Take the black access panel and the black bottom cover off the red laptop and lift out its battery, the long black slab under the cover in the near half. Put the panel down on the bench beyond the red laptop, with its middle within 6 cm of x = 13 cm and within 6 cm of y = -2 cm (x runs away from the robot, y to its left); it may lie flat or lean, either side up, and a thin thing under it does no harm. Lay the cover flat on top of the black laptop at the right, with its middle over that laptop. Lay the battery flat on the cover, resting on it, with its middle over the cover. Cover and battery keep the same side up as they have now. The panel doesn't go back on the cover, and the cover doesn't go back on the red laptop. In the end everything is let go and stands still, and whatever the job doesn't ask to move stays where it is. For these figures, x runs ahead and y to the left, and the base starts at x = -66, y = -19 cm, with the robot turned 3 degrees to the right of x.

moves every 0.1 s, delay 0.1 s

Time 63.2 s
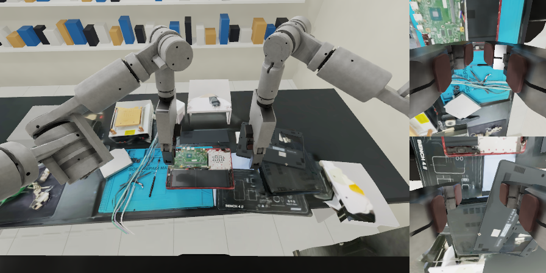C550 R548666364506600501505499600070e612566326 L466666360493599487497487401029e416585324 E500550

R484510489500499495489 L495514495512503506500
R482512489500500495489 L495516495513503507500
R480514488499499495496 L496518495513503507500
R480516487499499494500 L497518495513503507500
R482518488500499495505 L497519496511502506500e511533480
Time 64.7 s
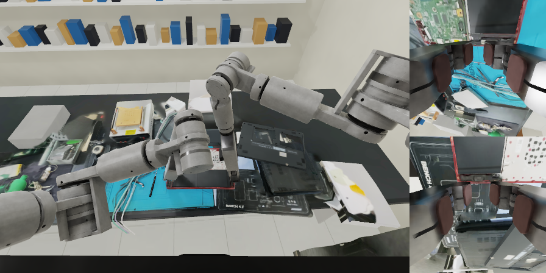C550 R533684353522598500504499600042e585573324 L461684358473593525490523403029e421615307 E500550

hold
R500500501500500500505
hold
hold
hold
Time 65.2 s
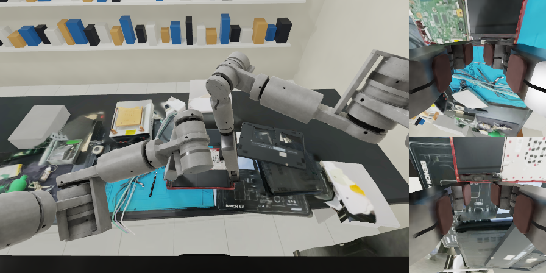C550 R533684353522598500504499600046e584573324 L461684358473593525490523403029e421615307 E500550

hold
hold
hold
hold
hold
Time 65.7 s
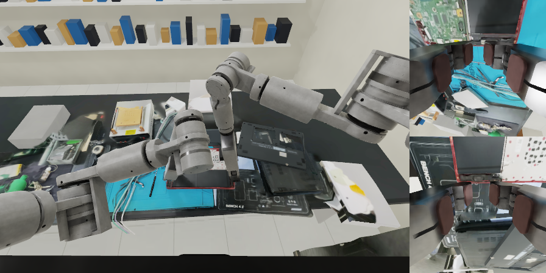C550 R533684353522598500504499600042e584573324 L461684358473593525490523403029e421615307 E500550

hold
hold
hold
R497505501 L501502502
R495509503 L501505505
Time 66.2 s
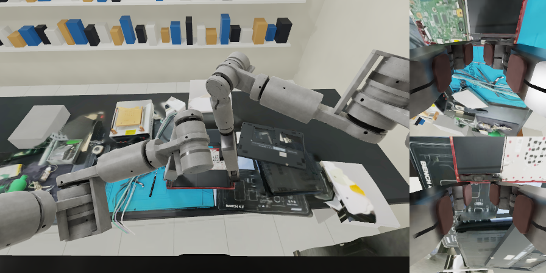C550 R533684354522598500504499600042e584573324 L461684358473593525490523403029e421615307 E500550

R496508501 L501506503
R498506500 L501505501e506509490
R499505500 L502504500e508510488
R498504499 L504506497
R498503500 L503504499
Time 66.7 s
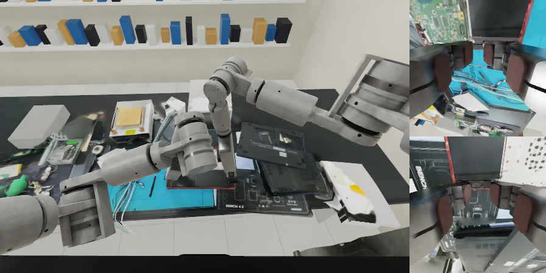C550 R531687354522598500504499600045e582574323 L462687359473593525490523403029e423617305 E500550

R498502500 L502501500
hold
Le503504495
Le503504495
hold
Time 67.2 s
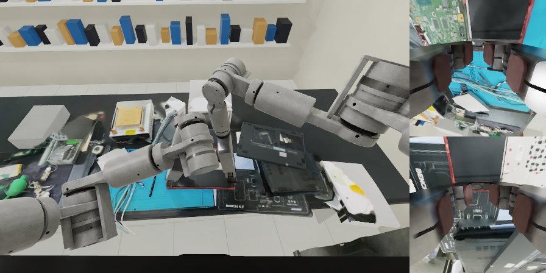C550 R531688354522598500504499600042e581575323 L463687359473593525490523403029e424618304 E500550

hold
hold
hold
hold
hold
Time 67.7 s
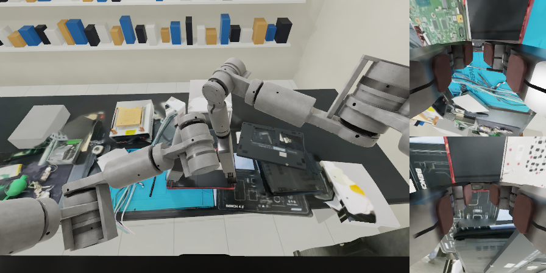C550 R531688354522598500504499600042e581575323 L463687359473593525490523403029e424618303 E500550

hold
hold
hold
hold
hold
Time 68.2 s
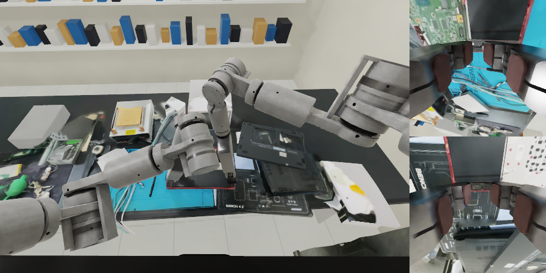C550 R531688354522598500504499600046e581575323 L463687359473593525490523403029e424618303 E500550

hold
hold
hold
hold
hold
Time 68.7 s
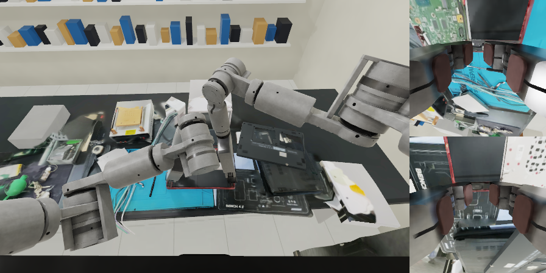C550 R531688354522598500504499600042e581575323 L463687359473593525490523403029e424618303 E500550

hold
hold
hold
hold
hold
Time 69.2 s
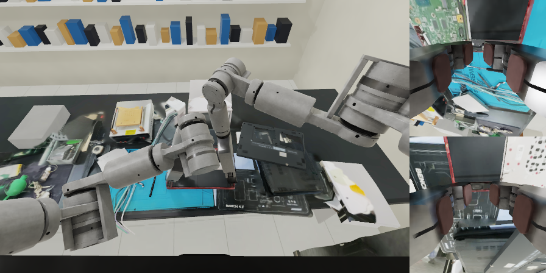C550 R531688354522598500504499600042e581575323 L463687359473593525490523403029e424618303 E500550

hold
hold
hold
hold
hold
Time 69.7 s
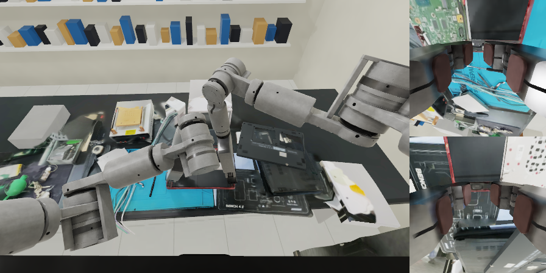C550 R531688354522598500504499600046e581575323 L463687359473593525490523403029e424618303 E500550

hold
hold
hold
hold
R500500500500500500505
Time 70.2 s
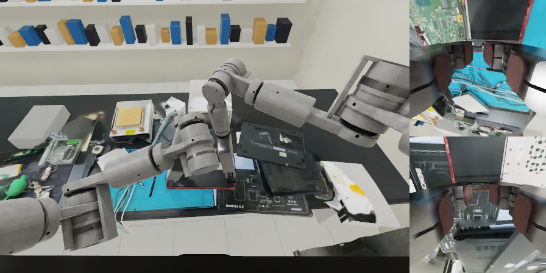C550 R531688354522598500504499600042e581575323 L463687359473593525490523403029e424618303 E500550

hold
hold
hold
hold
hold
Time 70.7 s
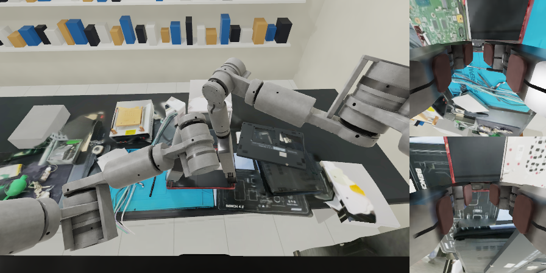C550 R531688354522598500504499600042e581575323 L463687359473593525490523403029e424618303 E500550

hold
hold
hold
hold
hold
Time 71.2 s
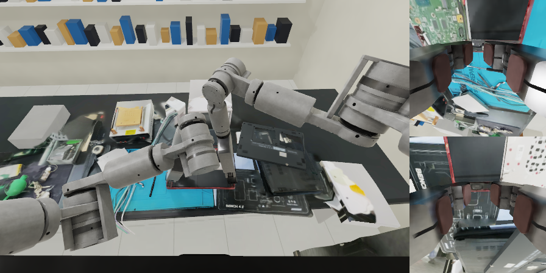C550 R531688354522598500504499600045e581575323 L463687359473593525490523403029e424618303 E500550

hold
hold
hold
hold
hold
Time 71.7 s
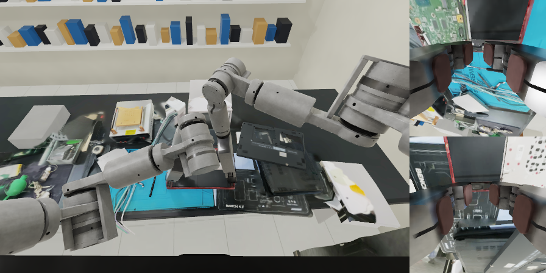C550 R531688354522598500504499600043e581575323 L463687359473593525490523403029e424618303 E500550

hold
hold
hold
hold
hold
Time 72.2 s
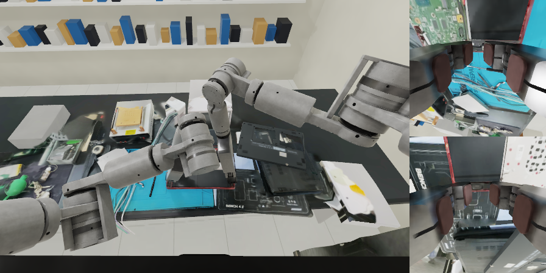C550 R531688354522598500504499600042e581575323 L463687359473593525490523403029e424618303 E500550

hold
hold
hold
hold
R499502500 L501502499
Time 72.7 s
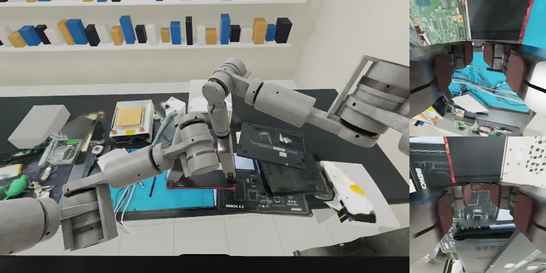C550 R531688354522598500504499600045e581575323 L463687359473593525490523403029e425618303 E500550

R497504500 L502505499
R497503499 L501504499
R498502499 L501502500
R497502500 L501502500e505504494
R497501500 L501501500e506505493
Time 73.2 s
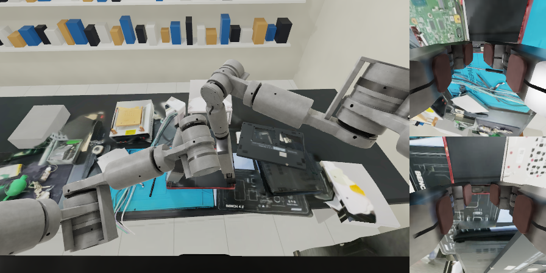C550 R530689354522598500504499600043e580575323 L463688358473593525490523403029e425619303 E500550

R496501499 L502501499
R500500500500500500500 L500500500 B500500500
R500500500 L500500500
R498503500
hold
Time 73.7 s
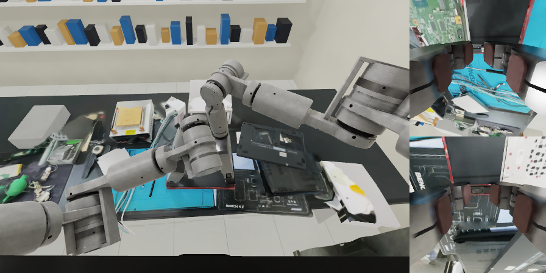C550 R529689354522598500504499600043e579575322 L463688359473593525490523403029e426620301 E500550

hold
hold
hold
hold
hold
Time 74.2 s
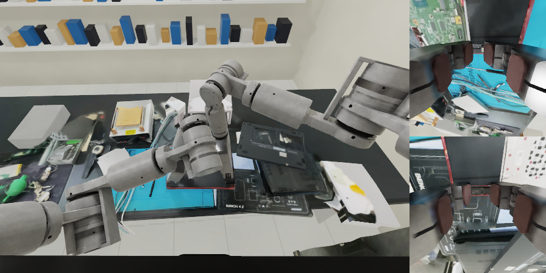C550 R529690355522598500504499600044e579575322 L463688359473593525490523403029e426620301 E500550

hold
hold
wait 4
R501500500
R502499500 L499499500
hold
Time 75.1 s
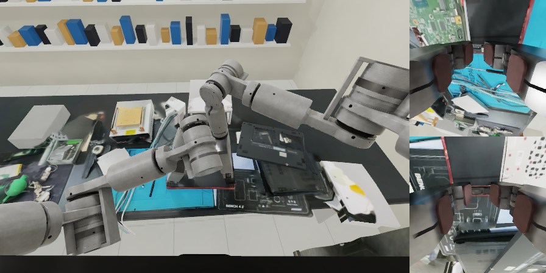C550 R529689354522598500504499600043e579575322 L463688359473593525490523403029e426620301 E500550

R501500500 L498500500
R502501500 L498501500
R502501500 Le503504495
R501501500 Le504504494
R500502500 L501502499
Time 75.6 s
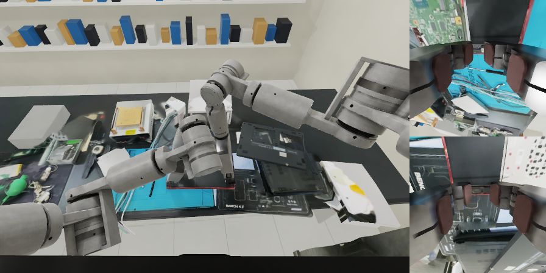C550 R529689354522598500504499600043e580575323 L463688359473593525490523403029e427621300 E500550

R500502500 L500502500
R500502500 L500501500
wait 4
R499501500
R498501500 L501500500
R498501500 L502500500
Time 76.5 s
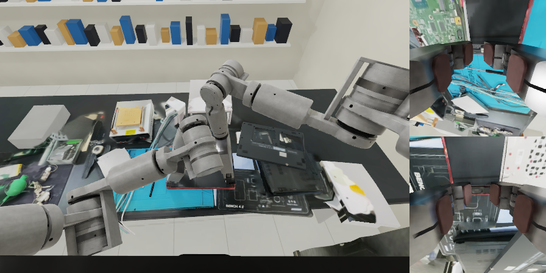C550 R529690355522598500504499600043e580575322 L463689358473593525490523403029e427621299 E500550

R498501500
R498501500 L502500500
R498501500 L502500500
R497501500 L502500500
R497501500 L503500500
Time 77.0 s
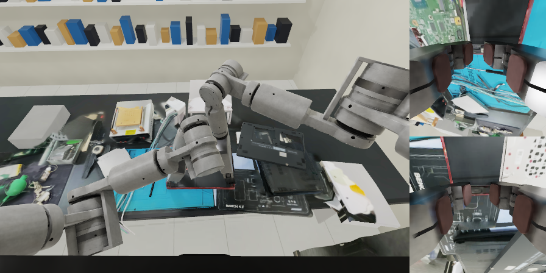C550 R529690355522597500505499600043e579575322 L463689358472593525490523403028e428621299 E500550

R497501500 L502500500
R496501500 L502500500
R500500500 L500500500
R500500500 L500500500
L504504500
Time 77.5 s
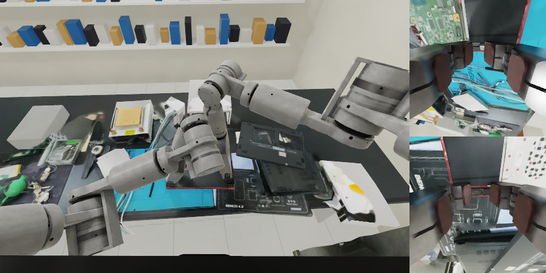C550 R528690355522597500505499600043e578575322 L462688358471593525490522403029e428621299 E500550

R504503498 L491500499
R504504497 L494500500
R502501500 L498500500
hold
hold
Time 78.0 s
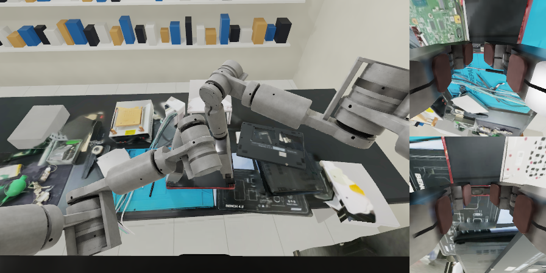C550 R529690354522598500504499600043e579575322 L463688358473593525490523403029e427621299 E500550

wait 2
R499501500
L501500500
R499501500 L502500500
R498502500
R498501500 L501500500
hold
R499500500 L501500500
R499500500 L501499500
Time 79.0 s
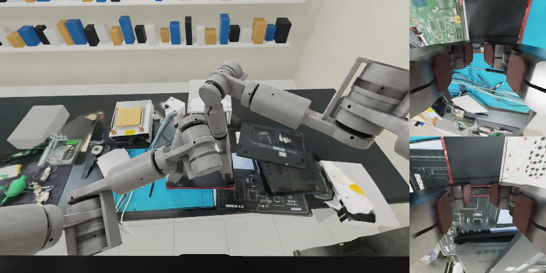C550 R529690355522598500505499600043e578575322 L463688358473593525490523403029e427621299 E500550

R499499499 L501498500
R499498500 L500498500
R499496500 L500496500
R500494500e499503499 L500494500
R500490500e500501500 L500490500
R497487499 L500487500
R500487501 L501487501
R500487501 L501487501
R500493500 L500492500
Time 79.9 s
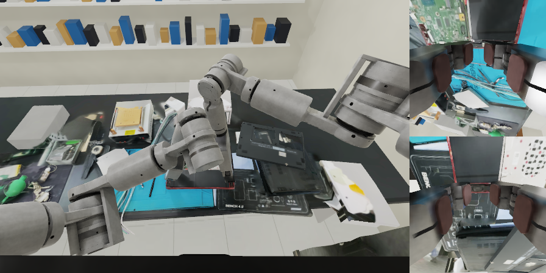C550 R528685354522598500504499600043e578574322 L463682358473593524491523403029e429619300 E500550

R500498500 L501498500
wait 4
R501503500 L498502501
R503505499499498500500 L497504502
R506506499 L496507501
R507507500 L495510500
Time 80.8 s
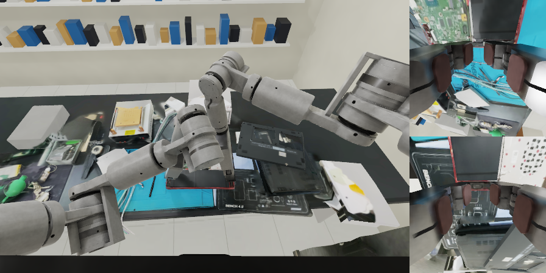C550 R529684354522598500503499600043e579574323 L463681358473593525490523403029e429619301 E500550

R505508500 L497510500
R502507500 L499509500
R499506500 L501508500
R497506500 L503507499
R497505499 L503505499
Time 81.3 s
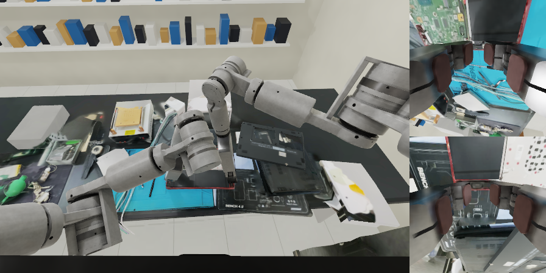C550 R530687354522598500503500600043e581576323 L462686359473593525490523403029e427620300 E500550

R497503499 L502503500
R498502500 L502501500
hold
hold
hold
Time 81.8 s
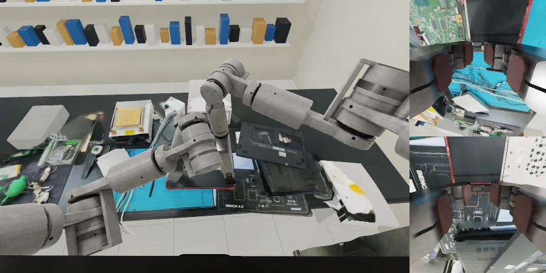C550 R529689354522598500503500600043e580576322 L462687358473593525490523403029e427621300 E500550

hold
hold
L499501500
R500501500 L499502500
R499502500 L499502500
L499502500
L500502500
R499501500
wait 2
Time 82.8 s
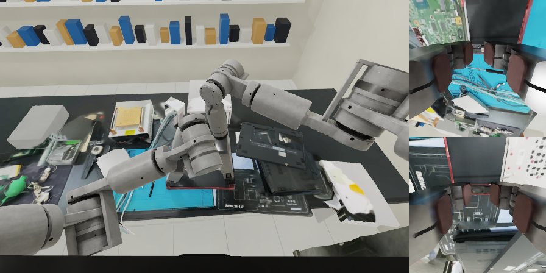C550 R529689354522598500503500600043e579576322 L463688358473593525490523403029e427621299 E500550

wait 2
L499500500
L498500500
L498501500
hold
L499501500
L500502500
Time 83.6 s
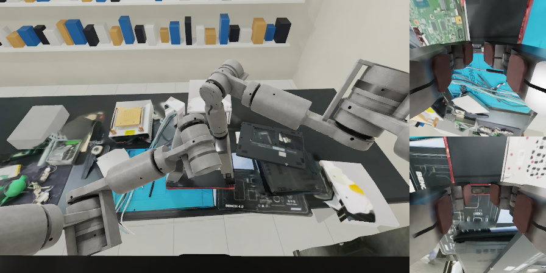C550 R529689354522598500503500600043e579576322 L463688359473593525490523403029e427621299 E500550

hold
L500500500
L500500500
hold
hold
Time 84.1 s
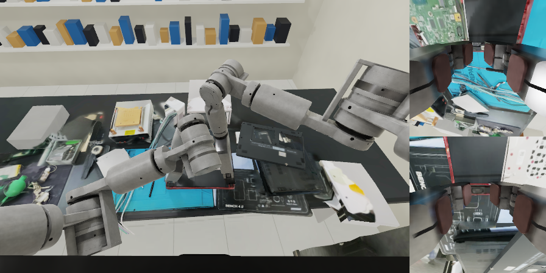C550 R529689354522598500503500600043e579576322 L462688358473593525490523403029e427621299 E500550

hold
hold
L500501500
hold
hold
hold
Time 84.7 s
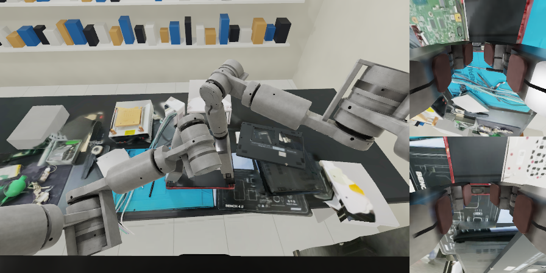C550 R529689354522598500503500600043e579576322 L462688358473593525490523403029e427621299 E500550

hold
hold
hold
L500502500
L501502500
L501501500
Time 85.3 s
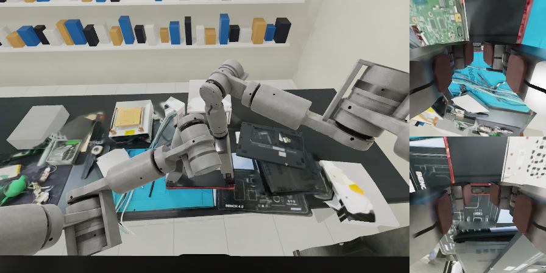C550 R529689354522598500503500600043e579576322 L462688358473593525490523403028e427621299 E500550

L501501500
L502501500
L503501500
L502500500
L502500500
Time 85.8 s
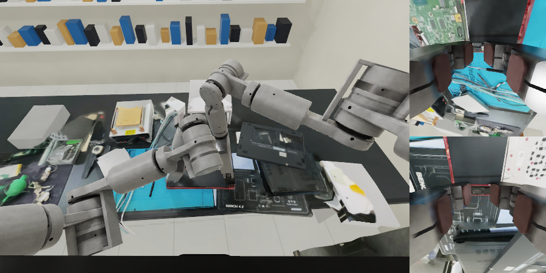C550 R529689354522598500503500600043e579576322 L462688359472593525490523403029e427621299 E500550

L502500500
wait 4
R499500500 L501500500
R498500500 L502500500
L502500500
R498499500 L502500500
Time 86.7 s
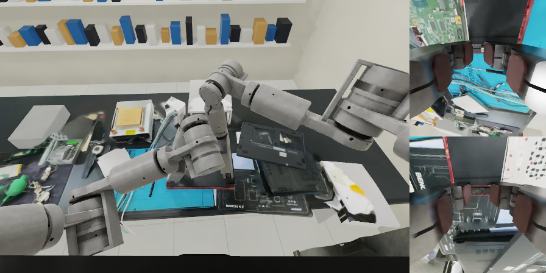C550 R529689354522597500503499600043e579576322 L463688359472593525490523403029e428621299 E500550

R498499500 L502499501
R498500500 L502499500
R498500500 L502499500
R498499500 L502499500
R498499500 L502499500
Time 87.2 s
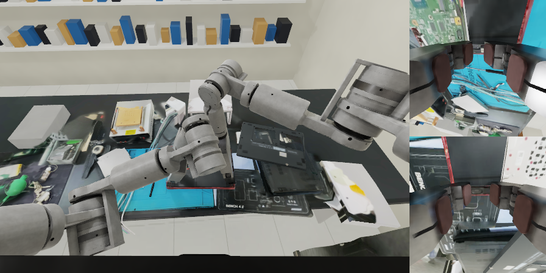C550 R529689355523597500503499600043e578576322 L464688358472593524490522403029e429620299 E500550

R498499500 L502499500
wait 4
R498499500 L501499500
R498498500 L502499500
R498497500 L502497500
R498496499 L501496500
R498494499 L501494501
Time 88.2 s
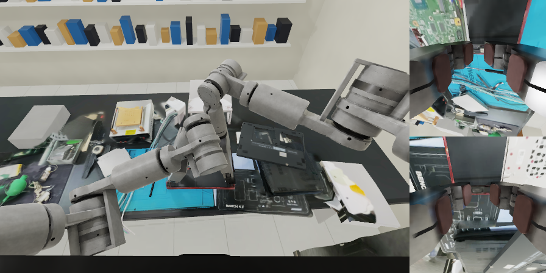C550 R529689354524597499504500600043e577576322 L464688358471593524490522403029e430620300 E500550

R498492500 L501492501
R498490500 L501490500
R498488500 L502488500
R498488501 L502488501
R498489501 L501489501
